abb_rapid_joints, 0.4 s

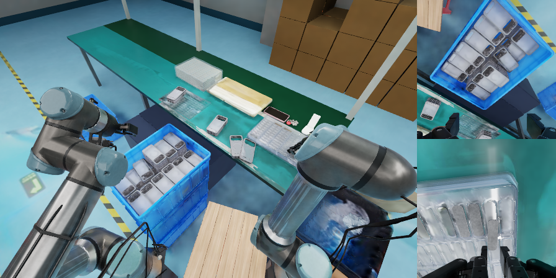R joints 52 -73 119 -141 -60 -78, 575 -415 71, 38 34 -86, -67 74 0, 20. L joints 71 -127 112 -103 -82 -15, 373 361 416, 49 -1 -87, 2 100 0, 88. Camera -118 20 960, 65 3 -76, 3 -100 -1
T_ROB_R: MoveAbsJ [52.0,-73.2,118.7,-141.2,-60.2,-78.4], vmax, fine, tool0;
T_ROB_R: g_MoveTo 20.5;
T_ROB_L: MoveAbsJ [71.2,-127.0,112.3,-103.5,-81.7,-15.4], vmax, fine, tool0;
T_ROB_L: g_MoveTo 87.6;

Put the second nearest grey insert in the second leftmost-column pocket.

T_ROB_R: MoveAbsJ [50.9,-73.3,120.0,-142.9,-59.5,-78.6], vmax, fine, tool0;
T_ROB_R: g_MoveTo 20.4;
